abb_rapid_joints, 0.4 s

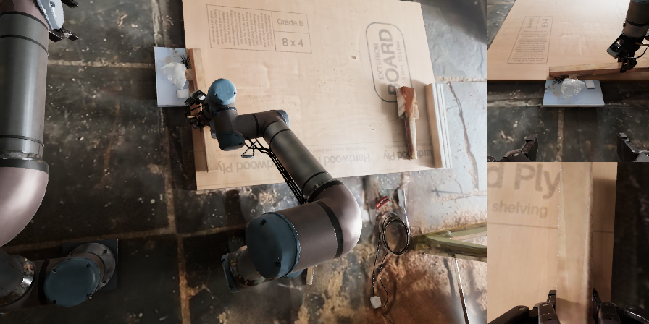R joints 100 -71 115 -129 -90 3, 469 -83 49, -7 -1 -100, -13 99 0, 40. L joints 92 -65 72 -98 -128 270, 672 300 312, 3 -61 -79, -100 -5 0, 88. Camera 181 101 1122, 14 -29 -95, -5 -96 28
T_ROB_R: MoveAbsJ [100.4,-71.3,114.7,-128.8,-89.6,3.5], vmax, fine, tool0;
T_ROB_R: g_MoveTo 39.8;
T_ROB_L: MoveAbsJ [92.2,-64.9,72.1,-97.6,-128.4,269.8], vmax, fine, tool0;
T_ROB_L: g_MoveTo 87.5;

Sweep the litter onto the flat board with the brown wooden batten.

T_ROB_R: MoveAbsJ [103.2,-70.3,113.2,-128.1,-89.1,8.1], vmax, fine, tool0;
T_ROB_R: g_MoveTo 0.0;
T_ROB_L: g_MoveTo 87.6;
